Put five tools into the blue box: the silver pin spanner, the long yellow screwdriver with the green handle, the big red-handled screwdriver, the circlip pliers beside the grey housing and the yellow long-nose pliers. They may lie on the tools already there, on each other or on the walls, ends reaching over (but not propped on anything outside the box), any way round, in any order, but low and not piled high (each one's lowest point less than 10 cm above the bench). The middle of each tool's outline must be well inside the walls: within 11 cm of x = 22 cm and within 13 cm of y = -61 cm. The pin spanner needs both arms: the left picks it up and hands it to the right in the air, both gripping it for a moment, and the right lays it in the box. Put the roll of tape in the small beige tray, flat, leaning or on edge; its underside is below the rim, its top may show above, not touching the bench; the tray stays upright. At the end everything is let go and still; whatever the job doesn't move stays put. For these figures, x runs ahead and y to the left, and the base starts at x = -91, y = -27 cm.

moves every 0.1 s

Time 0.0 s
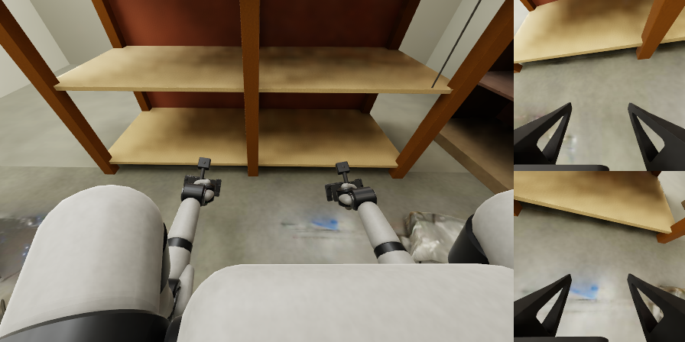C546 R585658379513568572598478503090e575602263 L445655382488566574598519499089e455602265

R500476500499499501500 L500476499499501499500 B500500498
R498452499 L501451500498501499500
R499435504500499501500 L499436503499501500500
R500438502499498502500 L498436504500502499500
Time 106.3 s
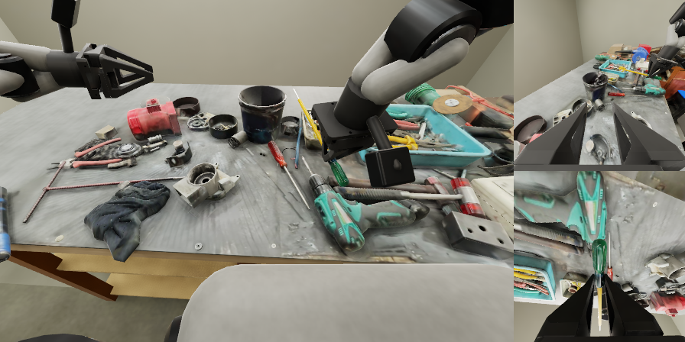C546 R536564316497598522402501482016e602495254 L450539351591517537537501407039e422507246

R521498520500520500490
R520498519499519500490
R520498520499519500490
R520499519499520500490
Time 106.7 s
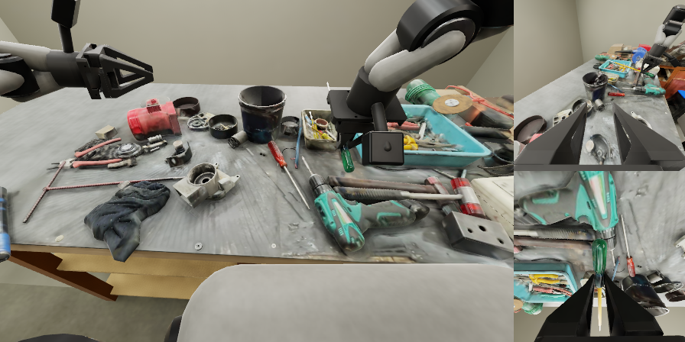C546 R544564324503598521400501510016e603496254 L450539351591517537537501407039e422507246

R519500518498520501490
R519500518498520501490e504504505
R520501519499520501490
R519501519499519501490
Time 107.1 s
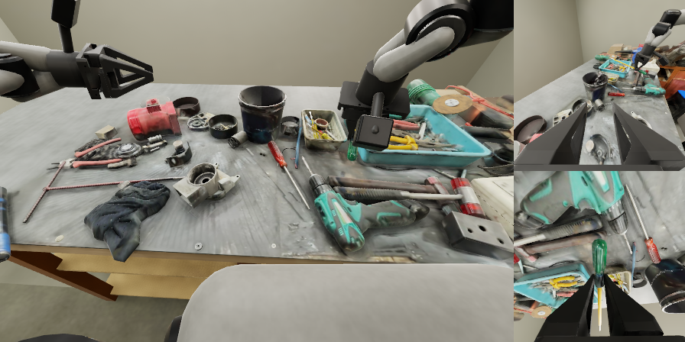C546 R552564332508598518407501537016e604497255 L450539351591517537537501407039e422507246

R520500519498520501490
R519500519498520501490
R518501518498519501490
R517501518499518501490
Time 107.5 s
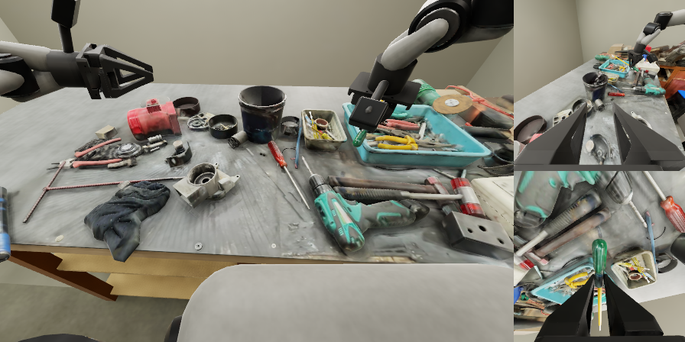C546 R561564340511598514422500562016e603498257 L450539351591517537537501407039e422507246

R518501518499519501490
R517501518499519501490
R517501518498519502490
R516500518498519502490
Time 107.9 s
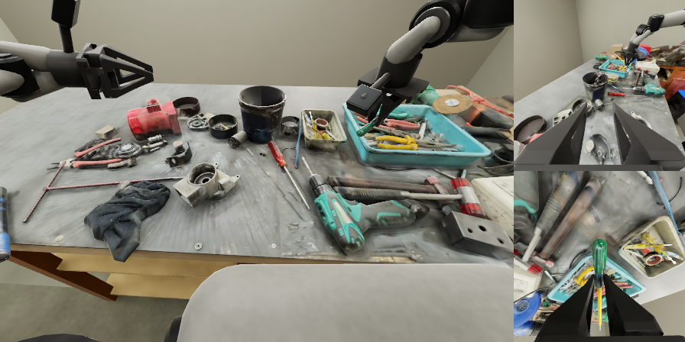C546 R570565347513599509442500581016e603499261 L450539351591517537537501407039e422507246

R516499519499519501490
R516500519500518501490
R515501519500518502490
R516504519499519502490
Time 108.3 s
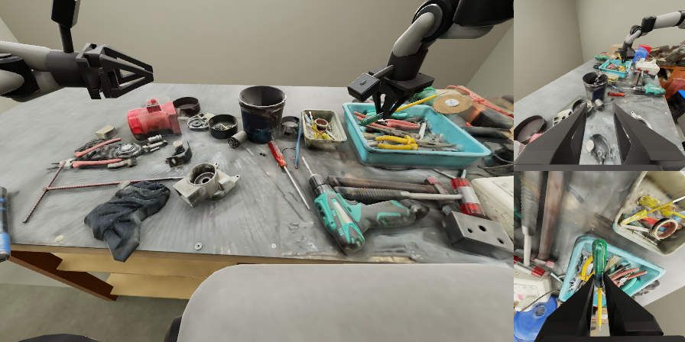C546 R578566355514599506466499594016e601500267 L450539351591517537537501407039e422507246

R516506519499519502490
R516512518499519502490
R515516517499517502490
R507512511499511501490
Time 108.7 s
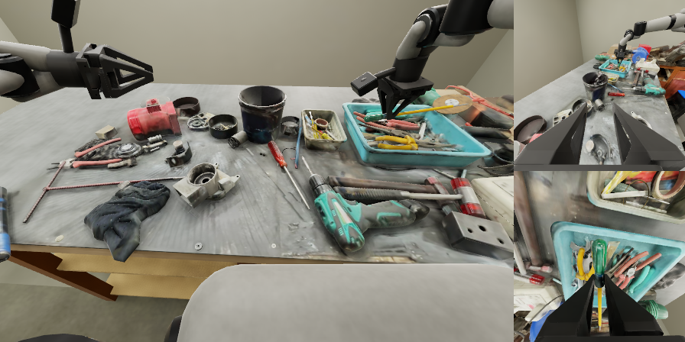C546 R586571361513599501491501600016e600503273 L450539351591517537537501407039e422507246

R502512507500506501490
R500513507501504501490
R503512507501505501490
R503512505500505501490
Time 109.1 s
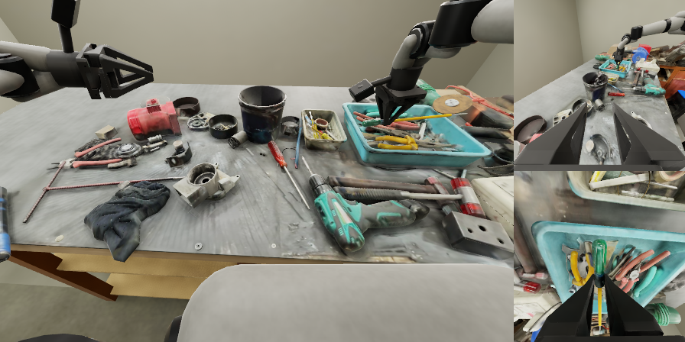C546 R588576364513599500498500600016e599505276 L450539351591517537537501407039e422507246

R501509505500504500490
R500507504
R499506504501502501490
R501505504
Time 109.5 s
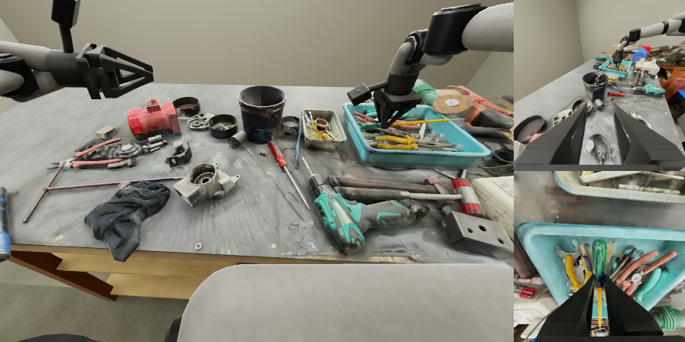C546 R588579365513599500501500600016e599507278 L450539351591517537537501407039e422507246

R502506504501503500490e495499504
R500505504501503500490e495499505
R498502502
R497497503
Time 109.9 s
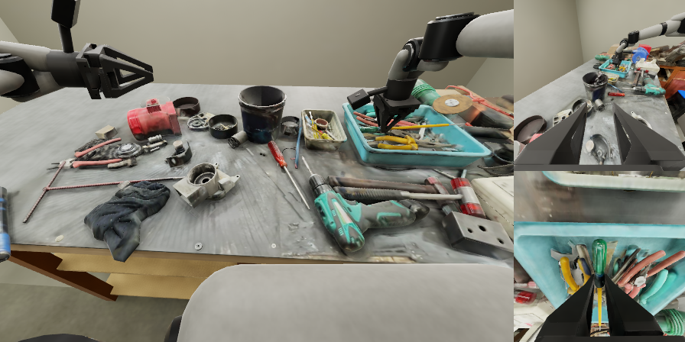C546 R589582365513599499503501600016e598507279 L450539351591517537537501407039e422507246

R497497503
R498497503
R498497503
R498497502
R498498501
R499498501
